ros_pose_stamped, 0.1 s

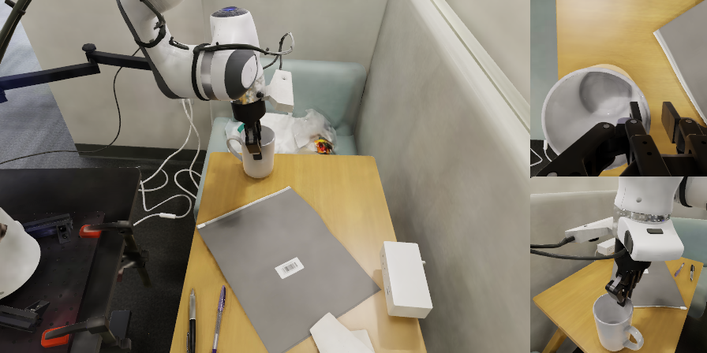R 470 310 109, 13 -1 -99, -9 -100 -1, 26. Camera 435 -380 713, 5 70 -71, 100 -8 0
pose: {position: {x: 0.4697, y: 0.3103, z: 0.1094}, orientation: {x: 0.997, y: -0.044, z: 0.067, w: 0.000}}
gripper: {position: 0.0264}

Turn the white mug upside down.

pose: {position: {x: 0.4690, y: 0.3103, z: 0.1148}, orientation: {x: 0.996, y: -0.043, z: 0.081, w: 0.001}}
gripper: {position: 0.0262}
